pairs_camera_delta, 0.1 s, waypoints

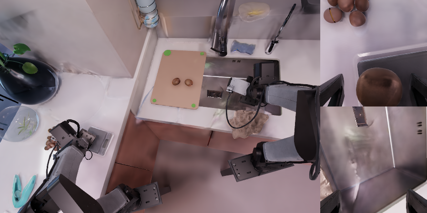R 386 -70 756, 18 -11 98, 27 -95 -16, 66. L -344 165 755, -33 14 93, 46 -84 29, 68. Camera 1080, -19 -40 -90

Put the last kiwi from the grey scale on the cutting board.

R: position x=-1 y=+0 z=+0 rotation rx=+0.0 ry=+0.1 rz=-0.2 grip=-1 | L: position x=+4 y=+0 z=+6 rotation rx=+0.3 ry=+1.7 rz=+0.0 grip=-1
